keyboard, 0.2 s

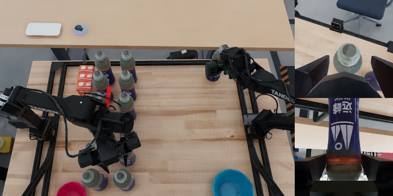R 300 843 578, -22 54 81, -96 1 -27, 64. L -109 758 115, 23 76 -61, -94 1 -34, 53. Camera 1018, -1 91 42, 100 1 0

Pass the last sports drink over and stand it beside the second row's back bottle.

R> a64 r11 s9 k1 q15 x41
